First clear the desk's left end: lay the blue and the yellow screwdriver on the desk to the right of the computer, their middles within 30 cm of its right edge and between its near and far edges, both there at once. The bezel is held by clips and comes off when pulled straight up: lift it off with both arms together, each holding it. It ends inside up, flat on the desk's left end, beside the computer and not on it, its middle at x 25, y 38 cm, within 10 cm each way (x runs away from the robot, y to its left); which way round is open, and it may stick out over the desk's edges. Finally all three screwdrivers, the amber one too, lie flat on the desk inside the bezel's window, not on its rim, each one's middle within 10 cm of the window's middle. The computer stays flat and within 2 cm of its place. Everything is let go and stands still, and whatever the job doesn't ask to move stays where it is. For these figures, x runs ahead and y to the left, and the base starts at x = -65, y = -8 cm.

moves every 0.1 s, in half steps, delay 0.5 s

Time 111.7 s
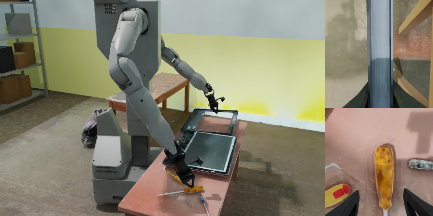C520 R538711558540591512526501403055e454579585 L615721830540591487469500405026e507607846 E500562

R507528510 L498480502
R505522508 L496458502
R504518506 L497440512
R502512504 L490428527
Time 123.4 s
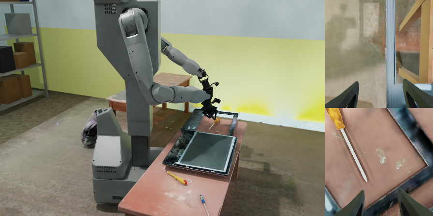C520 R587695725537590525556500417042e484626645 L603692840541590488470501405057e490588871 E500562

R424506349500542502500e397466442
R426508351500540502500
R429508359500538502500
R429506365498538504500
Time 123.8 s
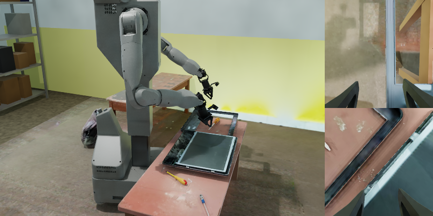C520 R577696698541590514533500406042e464624634 L603692840541590488470501405057e490588871 E500562

R430506369500538504500
R432506375500536502500e435454461
R432506373500536502500e441454462
R437504364498536502500
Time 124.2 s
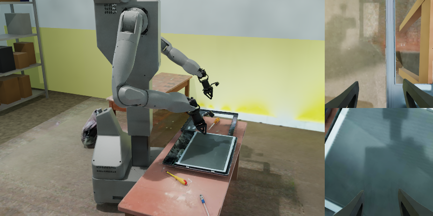C520 R566697669544590503505500400042e447619625 L603692840541590488470501405057e490588871 E500562

R439500362498538500500
R434506375500536502500
R430510375500536504500
R432510371500538504500e453486514
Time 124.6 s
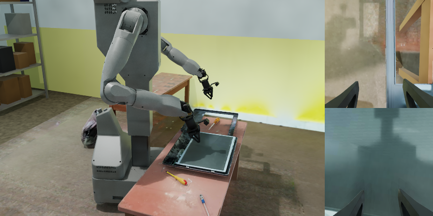C520 R554697643542590492479501402042e433613619 L603692840541590488470501405057e490588871 E500562

R436504369500538502500e458494521
R436510377500538502500
R435516391502536502500
R448526404500530502500
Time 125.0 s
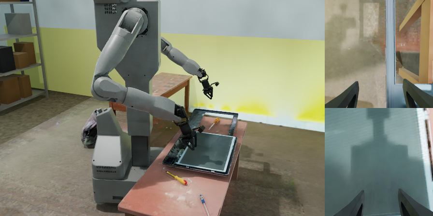C520 R544697616539590481455501411042e424607616 L603692840541590488470501405057e490588871 E500562

R460536419500524502500
R475548456502516502500e512518521
R490550479502510498500e518524525
R502538494
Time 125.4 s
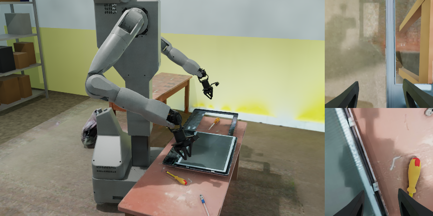C520 R534697590533590472434501425042e418606618 L603692840541590488470501405057e490588871 E500562

R504526500
R502512500
R504500496
R502498498
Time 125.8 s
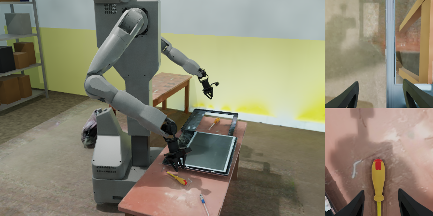C520 R526707578527591468425499434042e418607620 L603692840541590488470501405057e490588871 E500562

hold
hold
R502496498
hold
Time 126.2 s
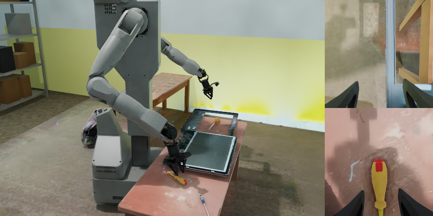C520 R527710579527591469424500435042e419610622 L603692840541590488470501405057e490588871 E500562

hold
R502504498500498500510
R506508496500496502510
R510518493500494502506
R515520489
R513520487
R509520489
